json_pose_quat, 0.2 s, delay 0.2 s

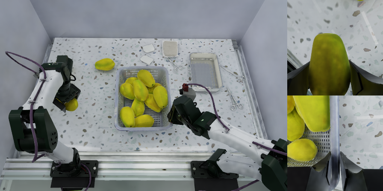R 221 -119 96, 65 26 -71, 2 -94 -33, 14. L 259 343 126, 5 33 -94, 85 -52 -14, 64. Camera -159 7 962, 49 0 -87, 1 -100 0
{"right": {"position": [0.221, -0.119, 0.096], "rotation": [0.161, -0.923, 0.050, -0.345], "gripper": 0.014}, "left": {"position": [0.259, 0.343, 0.126], "rotation": [0.136, -0.864, -0.473, -0.105], "gripper": 0.064}}

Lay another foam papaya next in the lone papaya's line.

{"right": {"position": [0.222, -0.119, 0.096], "rotation": [0.162, -0.923, 0.051, -0.344], "gripper": 0.000}, "left": {"position": [0.264, 0.406, 0.109], "rotation": [0.160, -0.784, -0.577, -0.164], "gripper": 0.036}}
